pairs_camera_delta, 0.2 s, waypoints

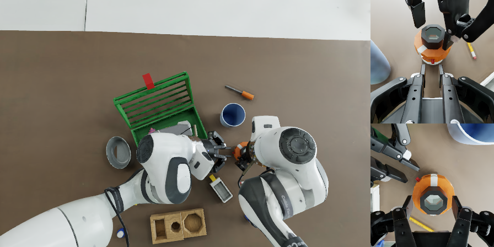R 205 95 793, -3 16 99, 70 -71 13, 62. L 142 99 818, 70 11 70, 1 99 -17, 23. Camera 875, 2 -15 -99

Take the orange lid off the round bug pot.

R: position x=+1 y=+1 z=+8 rotation rx=+0.0 ry=+0.3 rz=+0.1 grip=-1 | L: position x=+5 y=-1 z=+7 rotation rx=+0.7 ry=-0.6 rz=+0.7 grip=+1
